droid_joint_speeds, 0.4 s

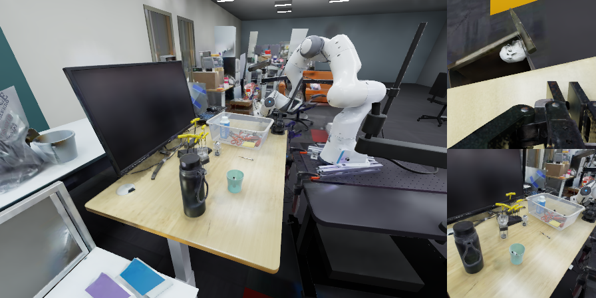R joints -67 42 14 -110 -126 147 -11, 367 -585 26, 8 -76 -65, -91 20 -36, 11. Camera 452 903 531, 14 -87 -47, -99 -16 0

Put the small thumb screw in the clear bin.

[0.00, -0.35, 0.15, -0.43, 0.05, -0.18, 0.57, 1.00]
